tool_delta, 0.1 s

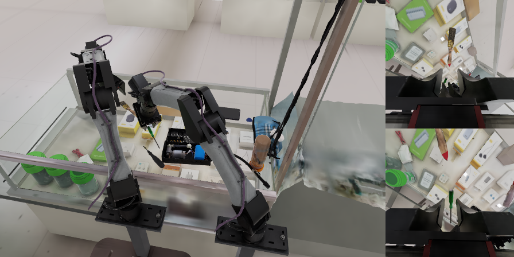R -180 737 784, -24 85 47, 89 1 45, 32. L -307 660 881, 3 89 46, 61 -38 69, 41. Camera 774, 0 69 72, 100 0 0

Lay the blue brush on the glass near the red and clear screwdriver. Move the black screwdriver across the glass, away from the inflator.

R531522455501511503501 L461500490503493502499
